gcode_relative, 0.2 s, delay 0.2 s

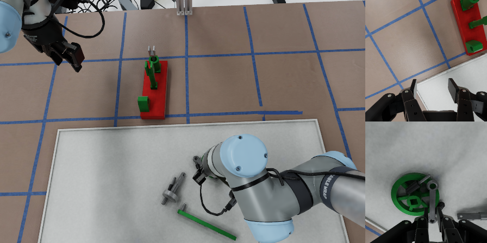R 367 -50 50, 19 17 -97, -71 70 -2, 18. L 599 304 237, 0 0 -100, -42 -91 0, 57. Camera 176 -4 792, 41 2 -91, -2 -100 -4

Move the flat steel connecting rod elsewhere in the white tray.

T1 G91 G1 X0.5 Y0.3 Z-1.6 A0.0 B0.0 C0.0 S18.1
T2 G91 G1 X0.0 Y0.0 Z0.0 A0.0 B0.0 C0.0 S56.8
